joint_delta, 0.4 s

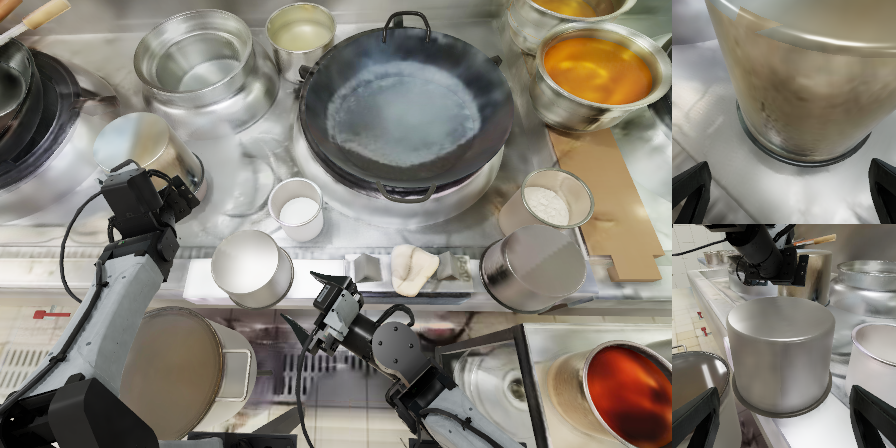R joints 41 80 23 51 -17 -2, 262 83 177, 52 85 -10, 85 -53 0, 81. L joints 16 99 68 -5 -17 -15, 459 397 160, 66 50 -57, 63 -78 4, 96. Camera 152 -2 709, 42 5 -91, 2 -100 -5

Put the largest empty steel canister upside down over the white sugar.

R502515507508501500499 L534421415546710433489
